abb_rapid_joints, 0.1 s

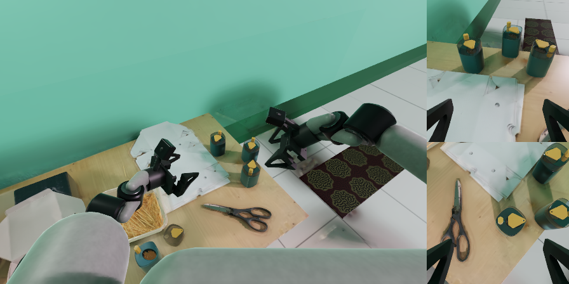R joints -9 59 -18 -137 14 47 -52, 461 -104 203, 18 59 -79, 96 -28 1, 89. L joints 34 43 12 -137 19 18 -38, 453 143 146, 63 -69 -36, -74 -67 0, 90. Torso joints 240. Base. Camera 65 60 653, 69 0 -72, 0 -100 0
T_ROB_R: MoveAbsJ [-9.3,59.4,-17.6,-137.3,13.7,47.4,-52.2], vmax, fine, tool0;
T_ROB_R: g_MoveTo 89.3;
T_ROB_L: MoveAbsJ [34.2,42.6,11.9,-137.2,18.9,18.0,-38.5], vmax, fine, tool0;
T_ROB_L: g_MoveTo 89.6;
Set_torso [240.0];
Set_base [0.0,0.0,0.0];

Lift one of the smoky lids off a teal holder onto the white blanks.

T_ROB_L: g_MoveTo 89.4;
Set_base [9.9,3.4,-0.6];
